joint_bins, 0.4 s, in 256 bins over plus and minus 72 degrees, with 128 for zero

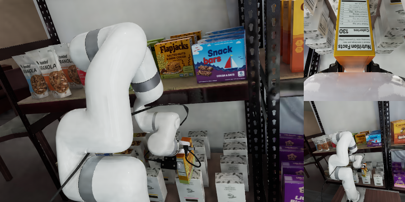R joints 0 19 -36 -174 32 -2, 477 -4 -321, 77 -5 -64, 7 100 1, 40. Camera -271 -237 244, 85 37 -36, 31 -92 -22

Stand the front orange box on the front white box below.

128 128 129 128 129 128 83
